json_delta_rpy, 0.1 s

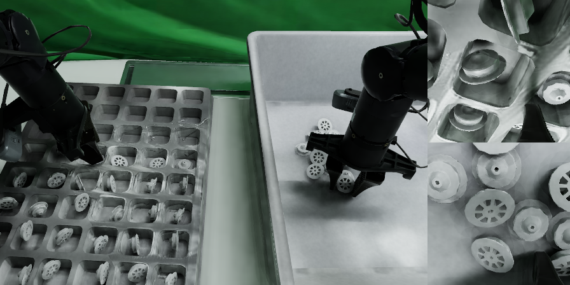R 377 -167 26, 0 1 -100, -34 -94 -1, 27. L 425 232 42, 8 -25 -97, 93 36 -2, 35. Camera 29 33 509, 66 1 -75, 2 -100 1

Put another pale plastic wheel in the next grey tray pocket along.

{"right": {"position": {"x": 0.2, "y": -0.6, "z": 8.5}, "rotation": {"roll": 1.0, "pitch": -0.9, "yaw": -0.1}, "grip": 0.04}, "left": {"position": {"x": 0.0, "y": -1.4, "z": 7.2}, "rotation": {"roll": -0.3, "pitch": -0.8, "yaw": -0.1}, "grip": 0.54}}
